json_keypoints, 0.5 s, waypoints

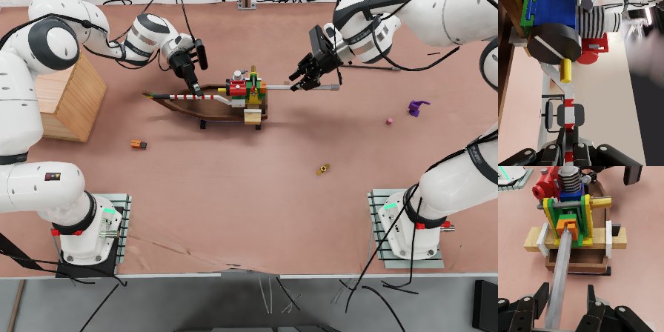R 424 -156 169, -11 72 -69, 99 0 -16, 48. L 377 164 178, -88 -47 2, 2 0 100, 12. Camera -225 8 1027, 37 -1 -93, -2 -100 0
{"right": {"points": [437.4, -241.9, 252.0, 390.4, -156.1, 174.8, 457.2, -155.9, 164.0]}, "left": {"points": [483.4, 220.2, 176.2, 377.6, 164.2, 194.2, 376.9, 164.4, 162.3]}}

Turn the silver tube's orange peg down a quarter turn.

{"right": {"points": [408.2, -246.9, 260.8, 375.6, -161.7, 175.7, 444.0, -162.1, 176.6]}, "left": {"points": [483.3, 220.5, 176.2, 377.4, 164.4, 188.2, 376.9, 164.5, 168.2]}}
